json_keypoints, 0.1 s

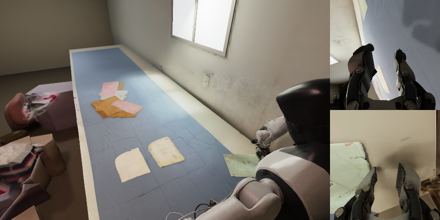R 340 -400 15, -9 -20 -98, -41 -88 22, 35. L 190 196 65, 45 -77 -45, -22 39 -89, 33. Camera -166 680 1077, 76 -35 -55, -42 -91 0
{"right": {"points": [351.3, -376.8, 132.5, 351.7, -376.2, 9.5, 329.2, -424.5, 21.3]}, "left": {"points": [136.9, 289.3, 119.2, 184.5, 206.6, 41.7, 196.3, 186.1, 88.8]}}

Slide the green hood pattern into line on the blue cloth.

{"right": {"points": [354.4, -370.4, 132.3, 355.0, -369.2, 9.1, 332.2, -418.4, 21.0]}, "left": {"points": [136.8, 289.6, 119.1, 184.3, 207.0, 41.4, 196.2, 186.2, 89.2]}}
